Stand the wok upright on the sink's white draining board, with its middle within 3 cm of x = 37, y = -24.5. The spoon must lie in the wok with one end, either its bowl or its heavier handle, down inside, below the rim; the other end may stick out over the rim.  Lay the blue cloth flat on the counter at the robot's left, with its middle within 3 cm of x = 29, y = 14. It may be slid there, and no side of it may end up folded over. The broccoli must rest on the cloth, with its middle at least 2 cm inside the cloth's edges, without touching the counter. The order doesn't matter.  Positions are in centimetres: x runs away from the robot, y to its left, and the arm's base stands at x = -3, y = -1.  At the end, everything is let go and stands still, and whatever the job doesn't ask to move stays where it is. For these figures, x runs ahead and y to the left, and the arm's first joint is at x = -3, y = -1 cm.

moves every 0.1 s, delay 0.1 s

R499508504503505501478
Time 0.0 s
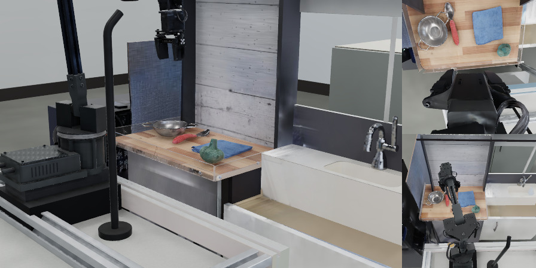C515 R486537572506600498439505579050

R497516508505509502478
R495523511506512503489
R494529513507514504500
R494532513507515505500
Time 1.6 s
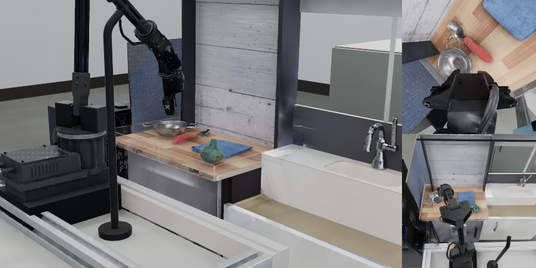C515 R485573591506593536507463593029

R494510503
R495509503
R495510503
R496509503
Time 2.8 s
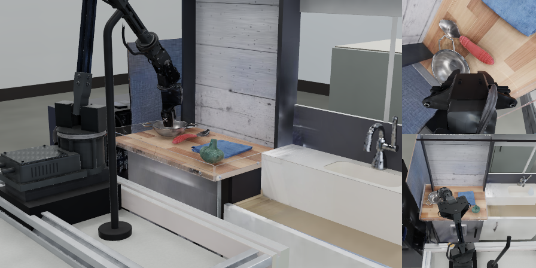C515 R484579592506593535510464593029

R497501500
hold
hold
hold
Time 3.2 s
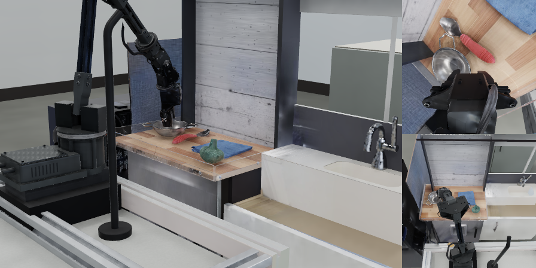C515 R484579593505593536510464593029

R499505502
R499510505
R498515505
R498517505
R498517504
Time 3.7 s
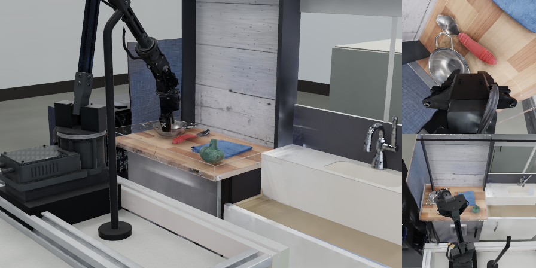C515 R483584594505594535510465593029

R498515504
R499508503500499500471
R500502502500499500471
R500500501500500500486
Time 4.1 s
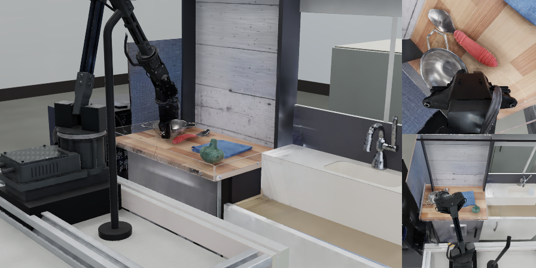C515 R483588595505594535509465593010

R500501499499500500494
R500501499499500501495
R500501499500500501495
R502493498
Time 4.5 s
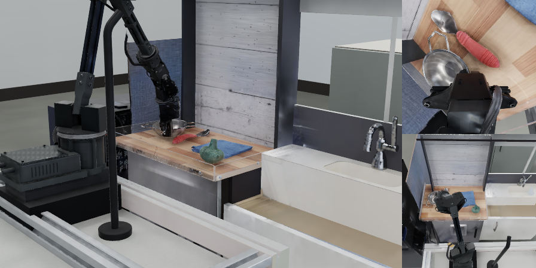C515 R483588596505593536509464593006

R502486496
R505476495
R507467495
R507468497
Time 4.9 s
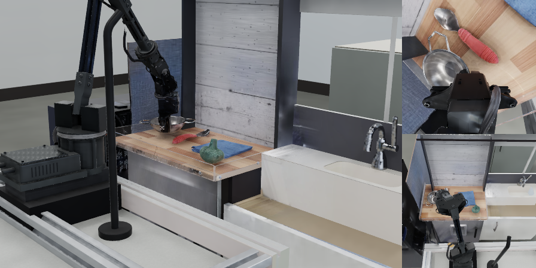C515 R482583595503594534507466594006

R509473497
R507483499
R505491500
R504495499
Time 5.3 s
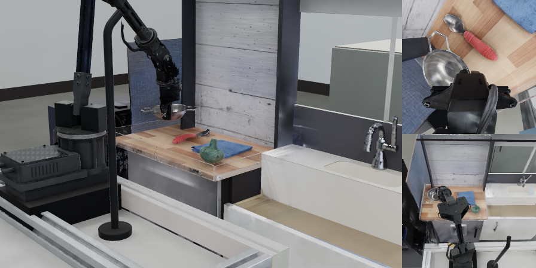C515 R483576594503594535507465593006

R503495499
R504495500
R503497500
R502498500
